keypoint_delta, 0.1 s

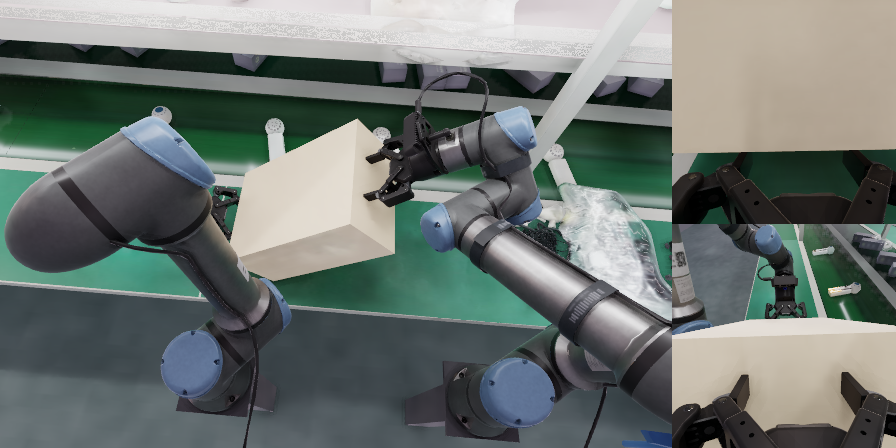R 75 692 466, -80 60 7, 9 0 100, 88. L -215 932 489, 89 46 -7, -8 1 -100, 88. Camera 1015, 2 89 46, 100 -2 0

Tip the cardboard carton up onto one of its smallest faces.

R484490501504504499501503499 L497506500503492499503493499
